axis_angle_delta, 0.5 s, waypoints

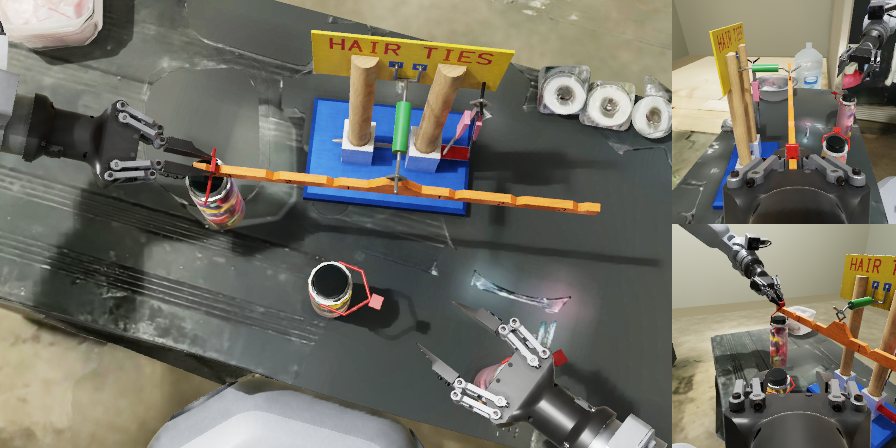R 275 -110 264, 41 85 -34, 90 -43 2, 58. L 384 182 265, 14 -90 -41, -99 -16 1, 15. Camera 165 -23 1134, 21 6 -98, 26 -97 0

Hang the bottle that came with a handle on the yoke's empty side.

right position: 1.2 -4.7 -1.7; rotation: -0.57 -0.09 0.81 20.8; gripper: 5.1
left rotation: -0.44 0.62 0.65 0.1; gripper: 0.0
